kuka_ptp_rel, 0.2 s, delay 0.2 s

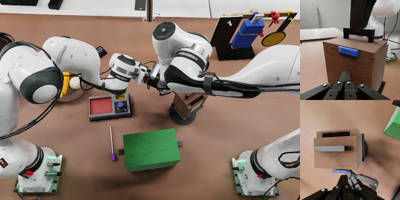R joints 31 -2 26 -116 -11 104 -155, 302 -130 304, 6 -26 -96, -59 77 -24, 0. L joints -44 34 -7 -107 -102 120 143, 318 -149 200, -34 -92 -20, -94 35 0, 0. Camera -151 -7 1105, 42 0 -91, 2 -100 1

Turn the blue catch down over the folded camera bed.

R: PTP_REL {A1 0.09, A2 0.14, A3 0.15, A4 -0.37, A5 -0.41, A6 0.51, A7 0.54}
R: GRIP(0.0)
L: GRIP(0.1)
